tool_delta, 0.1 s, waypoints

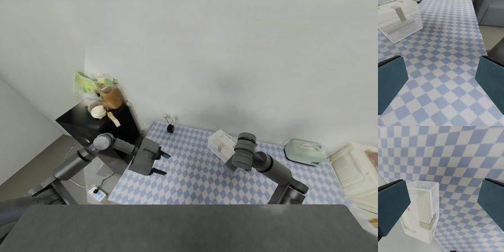R 233 589 288, 20 96 17, -72 26 -64, 81. L -120 593 294, 79 60 -10, -12 -1 -99, 80. Base. Camera 764, 0 73 68, 100 1 0

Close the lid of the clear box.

R512503495493500500501 L500500501500500500501 B500500500
